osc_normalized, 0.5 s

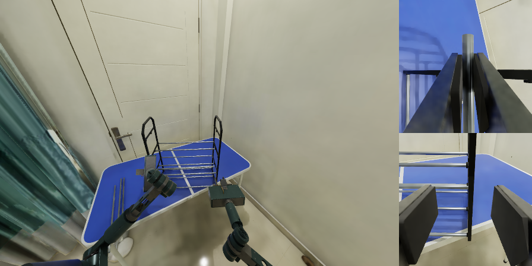R 534 -112 190, 96 8 -26, 8 -100 -1, 40. L 544 288 258, 65 48 -59, 65 4 76, 7. Base. Camera 99 -1 730, 88 0 -47, 1 -100 0

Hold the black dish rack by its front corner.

[0.000, 0.000, 0.000, 0.000, 0.000, 0.000, -0.01, 0.026, -0.326, 0.227, -0.048, -0.301, -0.074, 1.00, 0.000, 0.000, 0.000]
